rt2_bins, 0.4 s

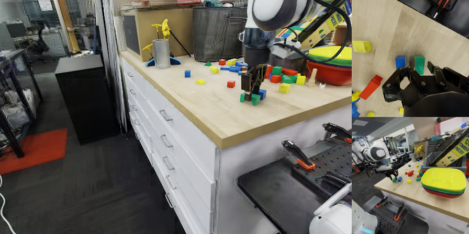R 377 79 29, 0 0 -100, -37 93 0, 54. Camera -94 569 306, 81 -34 -48, -42 -90 -6

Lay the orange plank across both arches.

0 128 128 153 128 128 128 98
